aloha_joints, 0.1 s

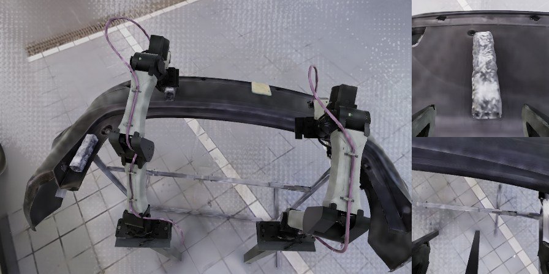R joints -14 75 90 -78 -6 -12, 277 -320 1414, 46 -1 -89, -1 -100 0, 90. L joints -11 125 147 -80 -8 -8, 497 198 1418, 55 3 -84, 1 -100 -4, 72. Camera -168 11 2097, 52 3 -85, 2 -100 -2
[-0.189, 2.177, 2.572, -1.403, -0.137, -0.146, 0.80, -0.240, 1.309, 1.566, -1.364, -0.104, -0.210, 1.00]

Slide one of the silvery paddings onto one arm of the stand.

[-0.200, 2.238, 2.661, -1.433, -0.155, -0.168, 0.80, -0.240, 1.309, 1.566, -1.364, -0.104, -0.210, 1.00]
